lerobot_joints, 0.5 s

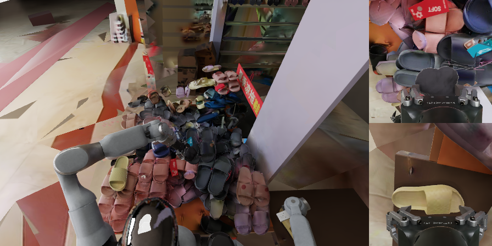R joints -151 26 101 96 -37 24 -64, 177 -762 129, 6 -38 -92, 98 21 -3, 102. L joints 114 70 -87 -89 92 -25 -42, 470 -142 434, 8 -59 -81, 97 -13 20, 72. Camera -101 -65 1274, 70 -5 -71, -4 -100 3
{"right_j1.pos": -151.0, "right_j2.pos": 26.4, "right_j3.pos": 101.2, "right_j4.pos": 96.4, "right_j5.pos": -37.4, "right_j6.pos": 23.7, "right_j7.pos": -64.1, "right_grip.pos": 100, "left_j1.pos": 113.7, "left_j2.pos": 70.1, "left_j3.pos": -87.1, "left_j4.pos": -89.0, "left_j5.pos": 92.5, "left_j6.pos": -25.0, "left_j7.pos": -42.5, "left_grip.pos": 70}

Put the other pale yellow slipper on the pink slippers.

{"right_j1.pos": -151.4, "right_j2.pos": 20.3, "right_j3.pos": 95.9, "right_j4.pos": 93.1, "right_j5.pos": -41.1, "right_j6.pos": 17.4, "right_j7.pos": -62.6, "right_grip.pos": 100, "left_j1.pos": 113.6, "left_j2.pos": 72.9, "left_j3.pos": -86.9, "left_j4.pos": -87.6, "left_j5.pos": 93.6, "left_j6.pos": -25.7, "left_j7.pos": -42.8, "left_grip.pos": 45}
